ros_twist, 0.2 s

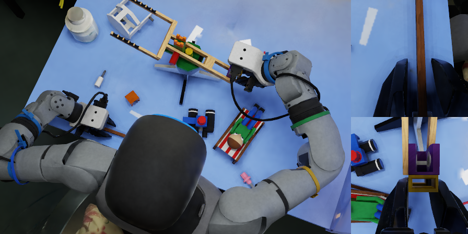R 312 -66 130, -1 49 -87, 100 -2 -2, 20. L 102 192 15, 1 -71 -71, -100 -3 1, 25. Camera -14 -32 1008, 20 8 -98, 36 -93 0

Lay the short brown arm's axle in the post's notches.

right_twist: {linear: {x: 0.000, y: 0.000, z: 0.000}, angular: {x: 0.00, y: 0.00, z: 0.00}}
right_gripper: {position: 0.000}
left_twist: {linear: {x: 0.000, y: 0.000, z: 0.000}, angular: {x: 0.00, y: 0.00, z: 0.00}}
left_gripper: {position: 0.025}
